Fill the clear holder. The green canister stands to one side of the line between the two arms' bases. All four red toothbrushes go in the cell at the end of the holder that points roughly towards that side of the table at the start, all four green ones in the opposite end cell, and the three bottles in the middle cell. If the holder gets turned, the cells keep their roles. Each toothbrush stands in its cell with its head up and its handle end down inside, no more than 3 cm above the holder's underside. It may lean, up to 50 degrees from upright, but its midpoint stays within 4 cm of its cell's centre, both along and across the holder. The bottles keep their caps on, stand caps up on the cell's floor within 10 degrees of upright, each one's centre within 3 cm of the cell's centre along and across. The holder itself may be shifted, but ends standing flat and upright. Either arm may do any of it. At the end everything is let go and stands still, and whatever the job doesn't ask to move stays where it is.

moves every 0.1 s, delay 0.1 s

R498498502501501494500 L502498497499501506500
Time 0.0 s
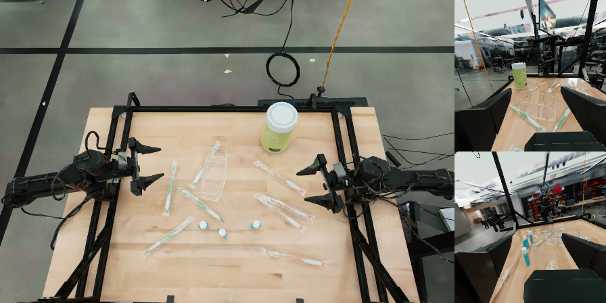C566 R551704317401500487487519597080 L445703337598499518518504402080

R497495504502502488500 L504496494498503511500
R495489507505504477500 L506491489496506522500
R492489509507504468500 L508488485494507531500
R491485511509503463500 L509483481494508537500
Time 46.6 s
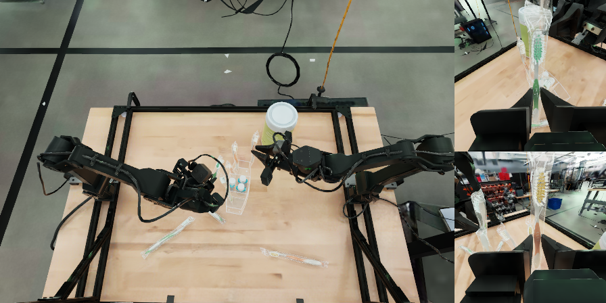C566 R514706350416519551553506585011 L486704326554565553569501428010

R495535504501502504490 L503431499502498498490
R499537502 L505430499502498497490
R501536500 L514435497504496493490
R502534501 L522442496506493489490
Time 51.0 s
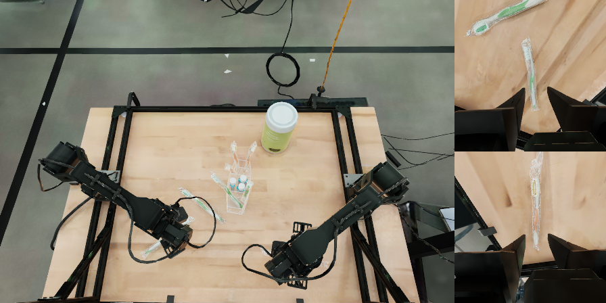C566 R551737269517598497521500598034 L448737288500600500552500415035

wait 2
R495510502 L503511502
R490520504 L506522505
R487530505 L507531506499499500500
R487534504 L506534505
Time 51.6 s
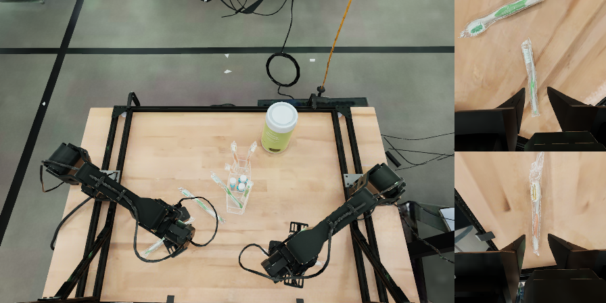C566 R549742270517598496521500598034 L449742290500600500552500415035

R492533502 L503532502
R497528502 L502527501
R499517500500499500486 L501517500500500500485
R500509500501499500486 L501509500500500500485
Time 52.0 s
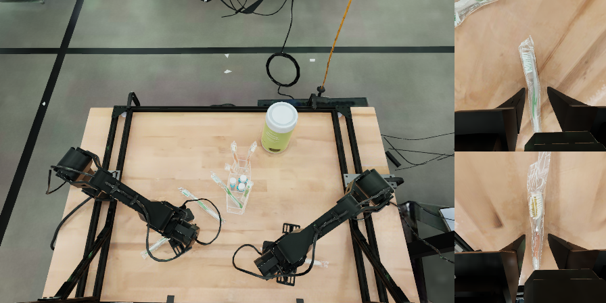C566 R546754271517598496521500598032 L450754291500600500553499415033

R500504500500500500471 L500503500500500500470
R500502501500501500478 L500501500500500500478
R501500500500500500490 L500500500500500500490
R501500500501500500490 L500500500500500500493
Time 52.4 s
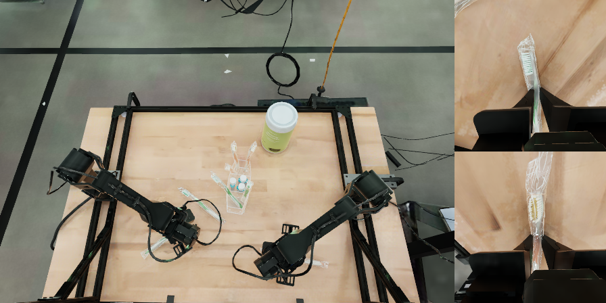C566 R546756271517598497520500598011 L450755291500600500553500415007

R500486502500500500490 L501486500500500499493
R499473503500499501490 L501472501501501498493
R492464515497498510490 L512455503503510486493
R486462526495496519490 L521446506506518474493
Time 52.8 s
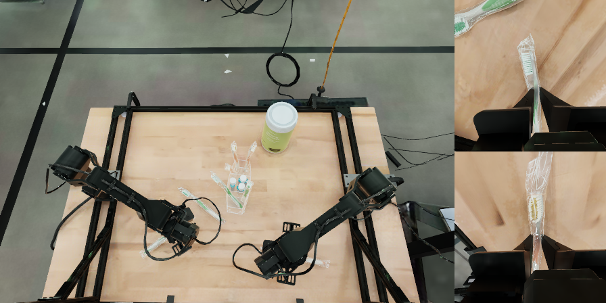C566 R546747273513599496519502598011 L452745291506600501549498413007

R479460539496495529490 L529441508510521465493
R475458546498495534490 L531441510512520462493
R474457550502497537490 L531442510514516463493
R474456551504499537490 L529444510514512465493
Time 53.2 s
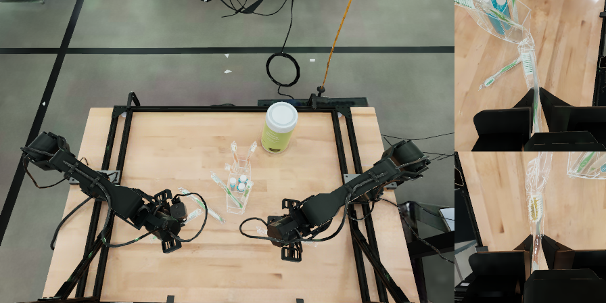C566 R537732288476597492510511599011 L462725294550587505523493403007

R474455550508501536490 L521459507511506475493
R474455550510503535490 L514473505507502484493
R481465539510503527490 L506488502503500493493
R486474529507504519490 L502497500
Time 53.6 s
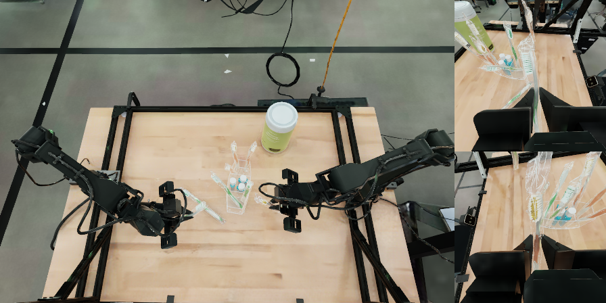C566 R527714308433574502507504600011 L470710296575566510513500401007

R493487513504502509490
R498496504501501503490
hold
hold
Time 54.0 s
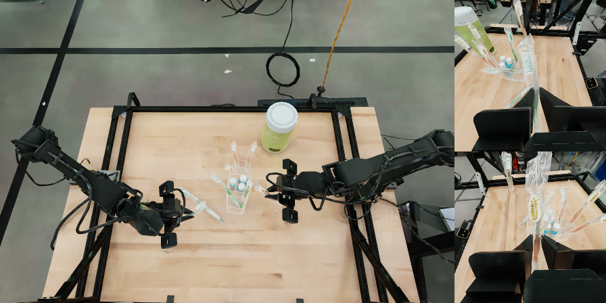C566 R525710313425566507509500600011 L470709296575565510513501401007

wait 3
R495495510500501506490
R490492519499502511490
R483485536502503520490
R477479547504503527490
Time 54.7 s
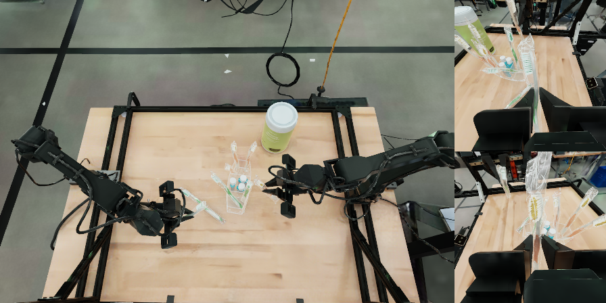C566 R522708319418557509512501599011 L470709296575565510513501401007

R477482549508503528490
R480486544510503526490
R487504528509502518490 L509497503501501496493
R492518516506501511490 L519494506502502491493
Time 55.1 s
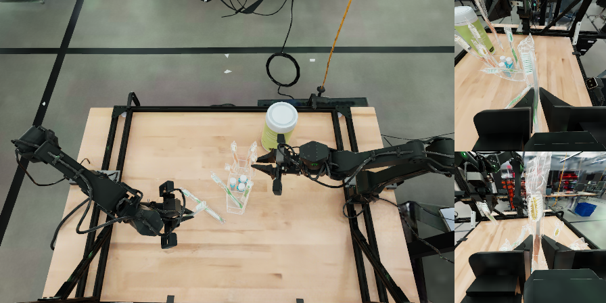C566 R514702339404520518517494598011 L471709296576564510513500401007

R497532505502500504490 L536489512505502483493
R499538501 L549485515507502477493
R500538498 L557482518511501473493
R500535498 L559480519514500472493
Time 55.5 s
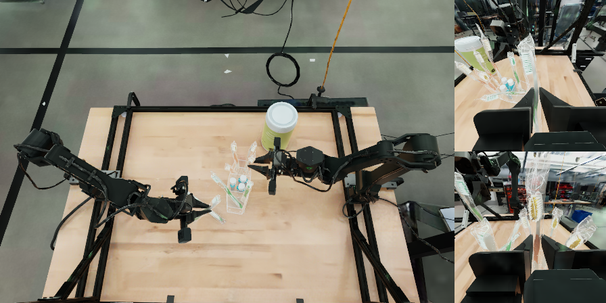C566 R513714339403517518517494598011 L486705301590542511511504401007

R500525499500500501490 L552486517514499475493
R501517499 L543494515512498479493
R501508499 L528510508508498487493
R500503499 L517522504505498493494
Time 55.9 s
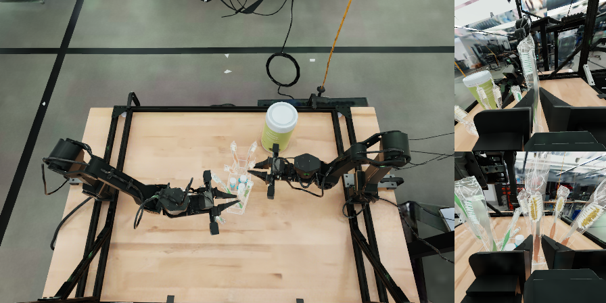C566 R513723339403515518517494598011 L507702307598507517516518403007

R500501500500500500519 L507534500502499497494
R500501500500500500519 L503538499
R500501500500500499515 L502537498
L502534499
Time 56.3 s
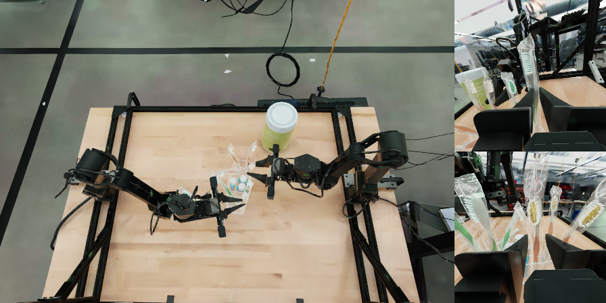C566 R513723339403515518517494598027 L509714306598504518517518403007

R512499498 L501524499
R524496496 L501516500
R527487496501498498500 L501507500
R524477497502496496500
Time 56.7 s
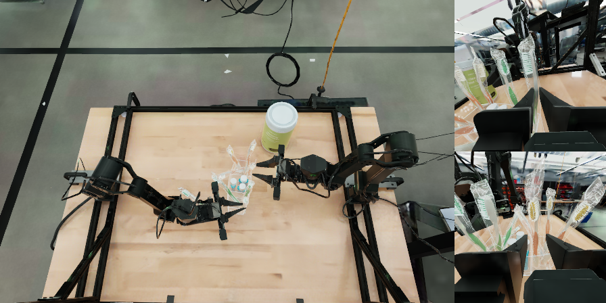C566 R520720338403515518517494598028 L510723306598504518517518403007

R524468499502492492509 L500500501500500500522
R527460499501488490509 L500501501500500500522
R537468500499484490508 L500500501500500500518
R546480500497482490500 L499500500
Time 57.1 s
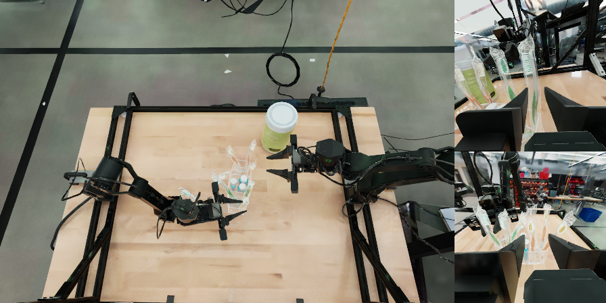C566 R529708338404526506504491600036 L510723306598504518517518403026

R547495500494484494500 L488500498
R544501500492488499500 L477500496
R525503499494494501500 L473502498492501503500
R508501499498498500500 L476503500485503506500
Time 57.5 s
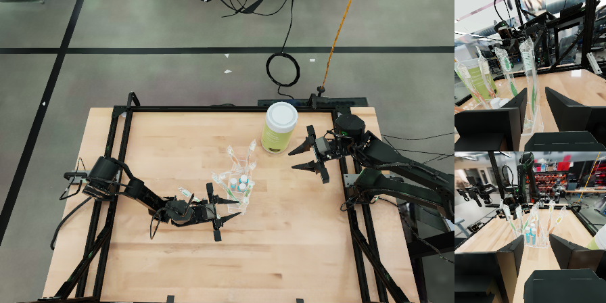C566 R546705338406531485484500599038 L504723305598505518517517403028

L477507505473502511500
L478509507465501514500
L479510509460497517500
L479510508460494518500
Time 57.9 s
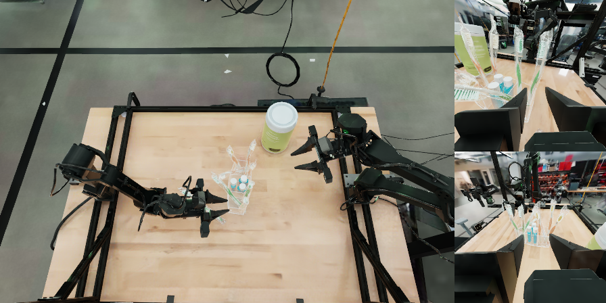C566 R547705338406531484484501599038 L495726308596527511516481403028

L479510508461490519500
L480508508462487519500
L481507508464484519500
L481507508465482519500
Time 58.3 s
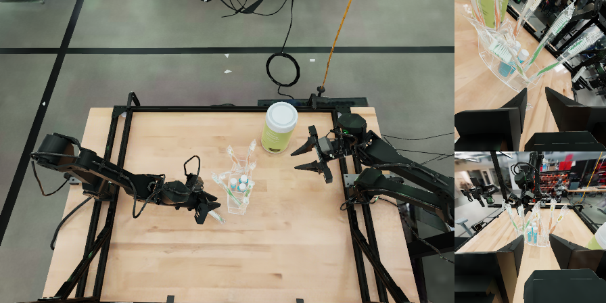C566 R547706338406531484484501599038 L487729311583555503540443429028

L481507507467479520505
L482507508468476520505
L483506507470474520500
L483506508471473520500
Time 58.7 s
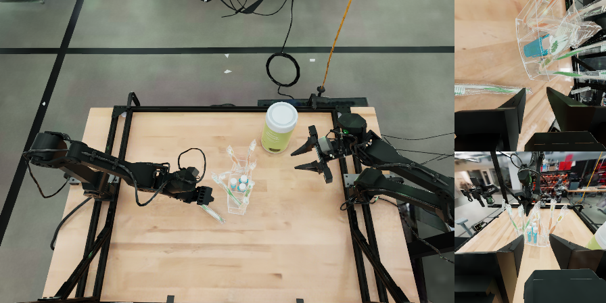C566 R547706338406531484484501599038 L480732315565576496573437475033

L483506507473471520500
L483506506474470520500
L483505505476469520500
L484506506477469520500
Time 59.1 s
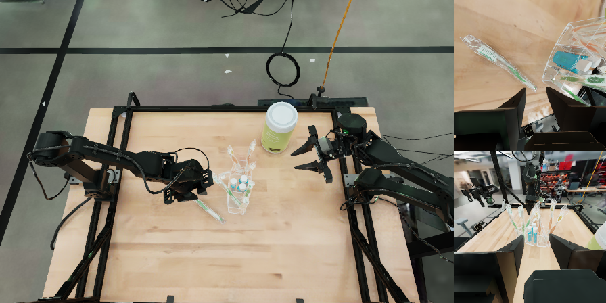C566 R547706338406531484484501599038 L473734318544589488587461529033

L486505506480471519500
L488504505483473517500
L491503503489481512500
L495501501493488508500
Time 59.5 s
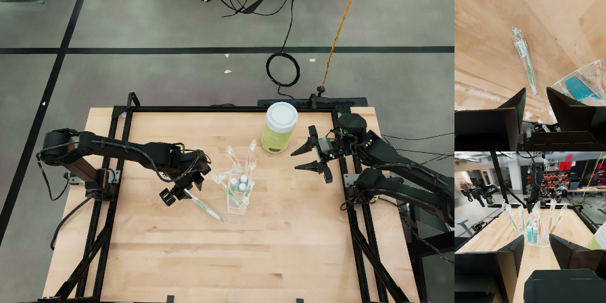C566 R547706338406531484484501599038 L468736321528594479574493567033

L498500500497495503500
hold
hold
hold
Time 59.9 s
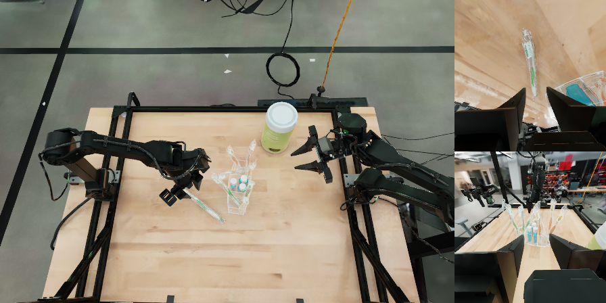C566 R547706338406531484484501599038 L467736321525594477569499572033

hold
L498511502
L496522504499499500500
L495531504
L496535503
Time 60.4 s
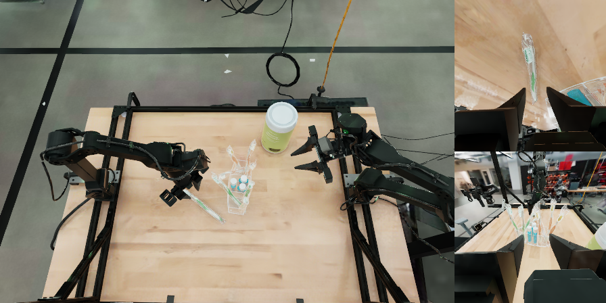C566 R547706338406531484484501599038 L466742322525594477568500573033

L499532502
L499527501
L500516501500500500487
L500508500500500500487
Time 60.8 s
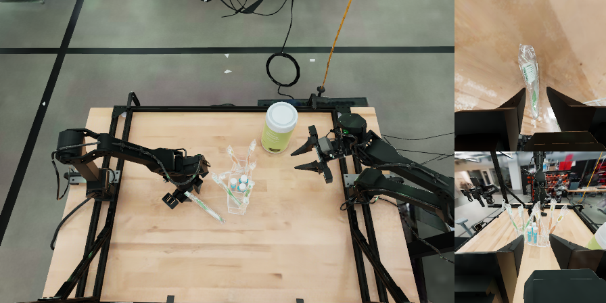C566 R547706338406531484484501599038 L465754322525594477568500573029

L501503500500500500471
L500502500500500500478
L500501500500500500490
L500500500500500500491
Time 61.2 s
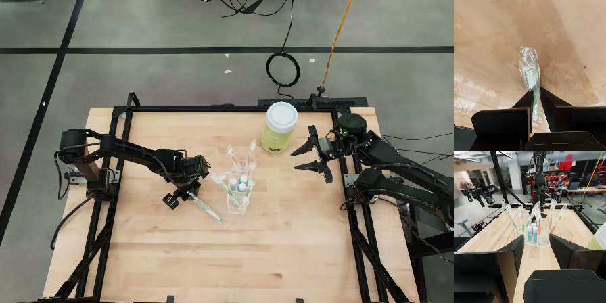C566 R547706338406531484484501599038 L465755322525594477568500573009

L499486500500502500491
L499472499501504499491
L501464498506515493492
L502465497511526487492
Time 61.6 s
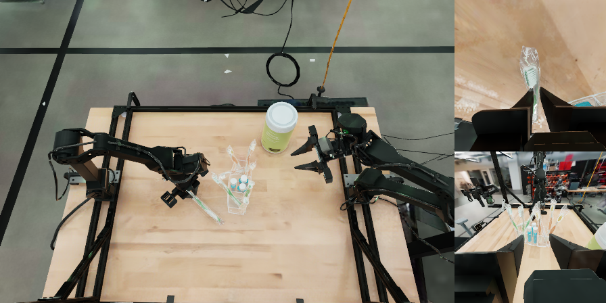C566 R547706338406531484484501599038 L465748322525594477572498570009

L502467496515535483492
L502469495517538483492
L503470495519538483492
L503470495520538482492
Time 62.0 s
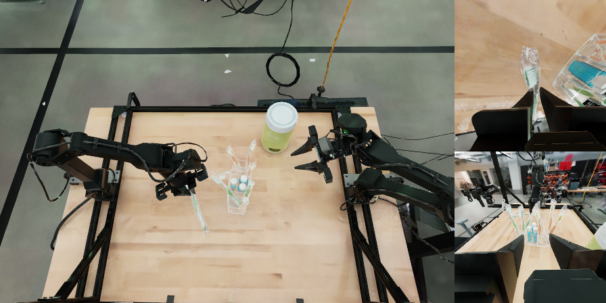C566 R547706338406531484484501599038 L466735320536591480591469526009

L503470495522538482492
L503469496523537483492
L503468496524536483492
L502468495524536483492
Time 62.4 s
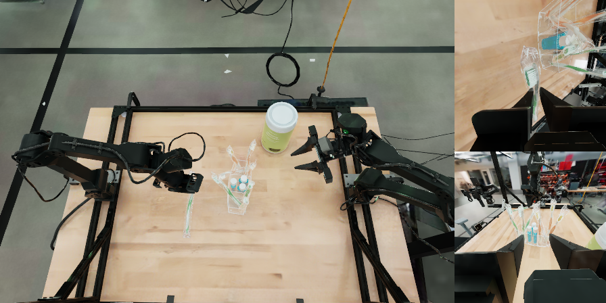C566 R547706338406531484484501599038 L467723318549586484579449467009

L503468495525535483492
L503468495527534483492
L504467495528533483492
L503468495529532483492
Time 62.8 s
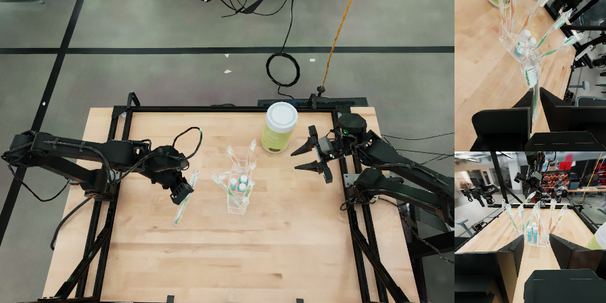C566 R547706338406531484484501599038 L468710316561578486538455419009

L503468495530531483492
L503468495530529484492
L502474496525522487492
L502481497519516490492
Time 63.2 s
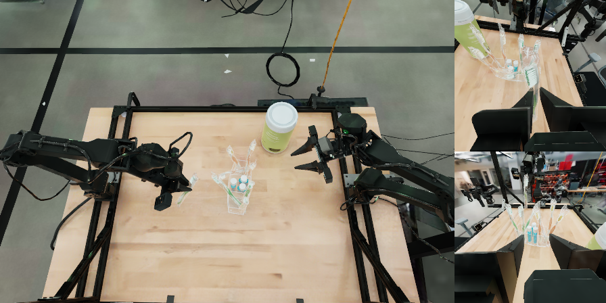C566 R547706338406531484484501599038 L469698314572568487492489401009

L501491498509508495492
L500496500502502499492
hold
hold
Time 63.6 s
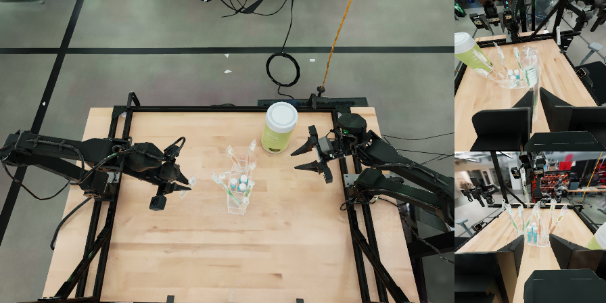C566 R547706338406531484484501599038 L470694313575565487482501402009

hold
hold
L511500498501501495492
L522500496501501490492
L540501494502500482492
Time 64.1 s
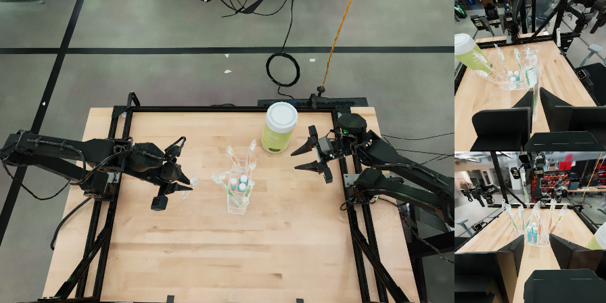C566 R547706338406531484484501599038 L472694313577562486482501402009

L552501492502499477492
L553504492502499476492
L547507492501498478492
L530520494501499486492
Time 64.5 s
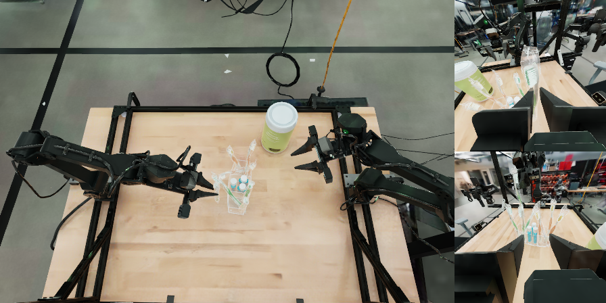C566 R547706338406531484484501599039 L491696309592537488484508402009

L516529496500499492492
L506536499500499497492
L501538500
L499535499
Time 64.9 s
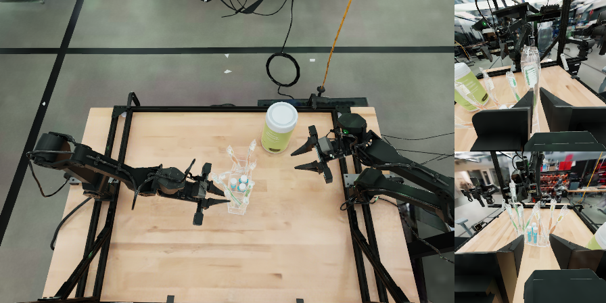C566 R547706338406531484484501599039 L498708307596527489486510402009

L499533499
L499523499
L499516499
L499507499
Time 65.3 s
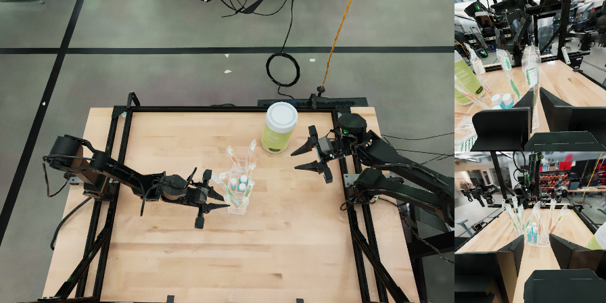C566 R547706338406531484484501599039 L497720307596527490486511402009

L499502500
L500501500500500500521
L500500501500500500521
L499501500500500500517
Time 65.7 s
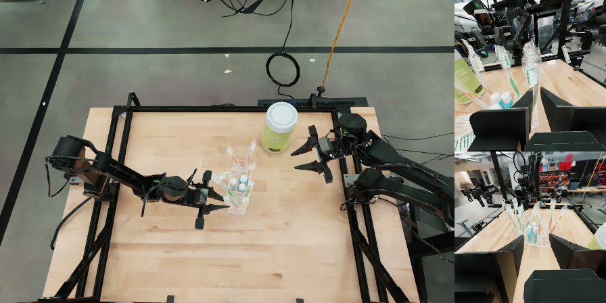C566 R547706338406531484484501599039 L497721307596526490487511402018

L500500500
L489497501
L477493503
L463489512498496504507
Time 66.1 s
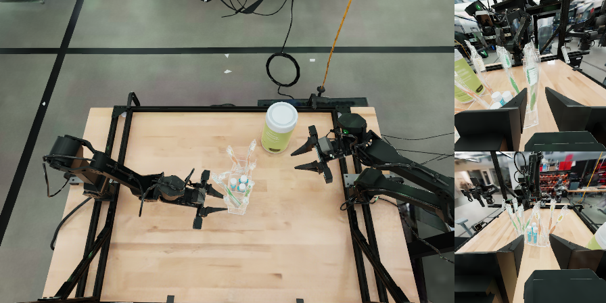C566 R547706338406531484484501599039 L494720307596526490486511402028

L456482520496491508507
L450478528495487510509
L449476532495484511505
L457479529496486509500
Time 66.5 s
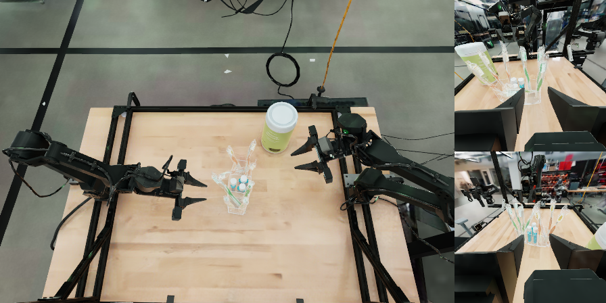C566 R547706338406531484484501599039 L477712316593536500499505400037

L466482523496488507500
L482490512498494503500
L494497504
hold
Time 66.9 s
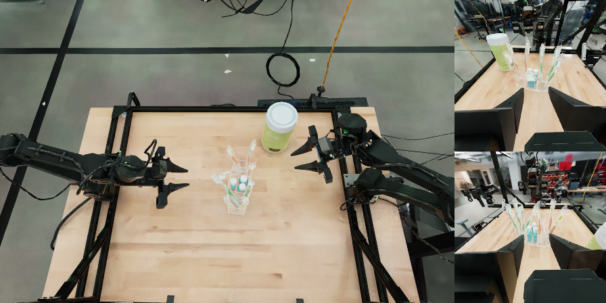C566 R547706338406531484484501599039 L466706324589544512512501401039

hold
hold
hold
hold
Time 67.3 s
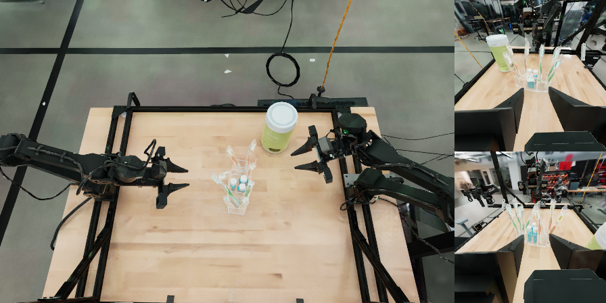C566 R547706338406531484484501599039 L466706324589543511512501401039

hold
hold
hold
hold
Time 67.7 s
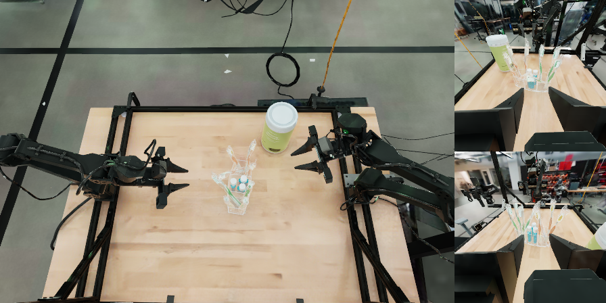C566 R547706338406531484484501599039 L466706324589543511512502401039

hold
hold
hold
hold
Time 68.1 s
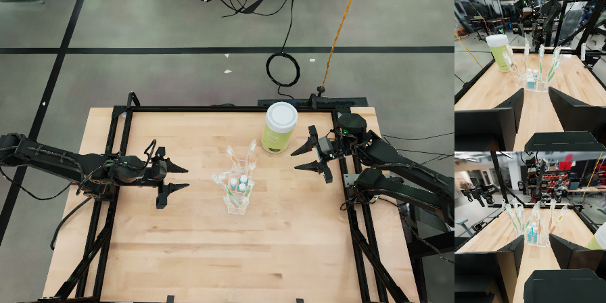C566 R547706338406531484484501599039 L466706324589543511512502401039

done
